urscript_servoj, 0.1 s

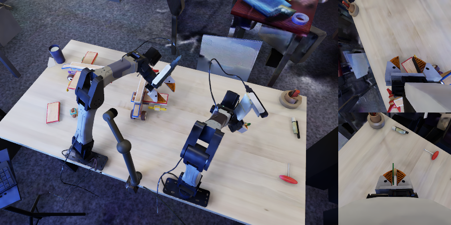R joints -11 91 57 -23 29 34, 360 -413 99, 36 -59 -73, -82 -57 5, 15. L joints -22 118 103 -57 33 94, 394 -25 135, 3 -61 -79, -84 41 -35, 58. Camera -246 -248 1037, 51 17 -85, 32 -95 0
servoj([-0.1995, 1.5909, 0.9922, -0.4050, 0.5125, 0.5956]) # right
rq_move(216) # right
servoj([-0.3847, 2.0601, 1.8021, -0.9888, 0.5809, 1.6417]) # left
rq_move(102) # left

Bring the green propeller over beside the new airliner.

servoj([-0.1442, 1.4825, 0.9788, -0.5607, 0.4000, 0.6383]) # right
rq_move(255) # right
servoj([-0.4336, 2.0082, 1.6987, -0.8585, 0.7405, 1.7747]) # left
